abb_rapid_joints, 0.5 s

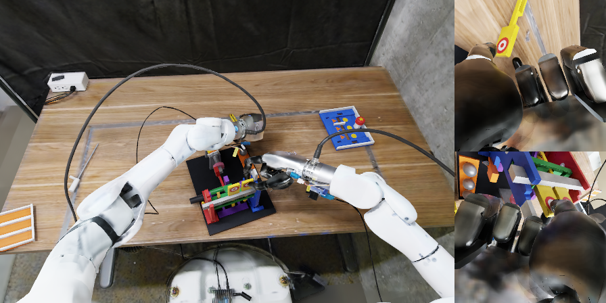R joints -76 -48 1 -132 -9 1 28, 388 -53 188, -16 74 -66, -98 -21 0, 6, tips -13 -157 234, -14 -170 235, 3 -143 142, 23 -147 143, 40 -148 124. L joints 7 13 63 -63 100 -27 1, 657 -90 36, 60 17 -78, 38 -92 9, 30, tips -44 147 232, -44 186 232, -19 151 138, 1 153 133, 18 163 120. Camera 34 36 875, 55 -5 -83, -10 -100 0
T_ROB_R: MoveAbsJ [-76.3,-47.8,1.3,-132.0,-9.3,1.0,28.1], vmax, fine, tool0;
T_ROB_R: g_MoveTo 5.8;
T_ROB_R: Set_thumb [-13.0,-157.3,234.1];
T_ROB_R: Set_index [-13.8,-170.1,235.0];
T_ROB_R: Set_middle [2.9,-143.3,141.8];
T_ROB_R: Set_ring [22.9,-146.8,142.8];
T_ROB_R: Set_little [39.9,-148.3,124.4];
T_ROB_L: MoveAbsJ [7.1,12.8,63.2,-63.4,99.9,-27.4,1.3], vmax, fine, tool0;
T_ROB_L: g_MoveTo 29.8;
T_ROB_L: Set_thumb [-43.6,147.0,231.8];
T_ROB_L: Set_index [-43.6,186.2,231.9];
T_ROB_L: Set_middle [-19.4,150.6,138.3];
T_ROB_L: Set_ring [1.2,152.5,133.1];
T_ROB_L: Set_little [17.9,163.5,120.4];

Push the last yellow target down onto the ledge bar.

T_ROB_R: MoveAbsJ [-76.5,-47.8,1.2,-132.0,-9.4,0.8,28.3], vmax, fine, tool0;
T_ROB_R: g_MoveTo 22.4;
T_ROB_R: Set_thumb [-15.4,-152.3,236.6];
T_ROB_R: Set_index [-14.8,-174.1,236.7];
T_ROB_R: Set_middle [2.8,-143.4,141.7];
T_ROB_R: Set_ring [22.9,-146.8,142.9];
T_ROB_L: MoveAbsJ [6.4,10.7,64.2,-58.1,100.9,-25.7,4.3], vmax, fine, tool0;
T_ROB_L: g_MoveTo 15.2;
T_ROB_L: Set_thumb [-41.7,150.9,230.4];
T_ROB_L: Set_index [-41.8,181.0,230.4];
T_ROB_L: Set_middle [-19.3,150.6,138.4];
